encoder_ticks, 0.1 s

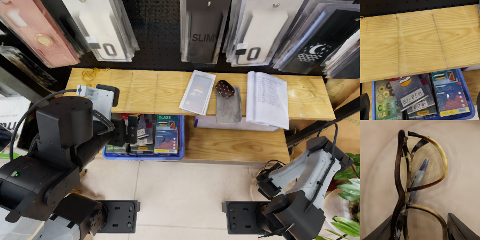R joints -51 200 67 66 32 79, 77 -463 55, -20 -58 -79, -72 63 -29, 48. L joints -19 41 27 -27 -7 -6, 247 167 581, 75 -13 -65, -17 -98 0, 98. Camera 53 3 1000, 40 1 -92, 1 -100 0
1466,4321,2809,2795,2409,2946,48,1833,2510,2356,1738,1973,1982,98

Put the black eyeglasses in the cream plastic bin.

1446,4375,2856,2762,2393,2936,44,1833,2510,2356,1738,1973,1982,98
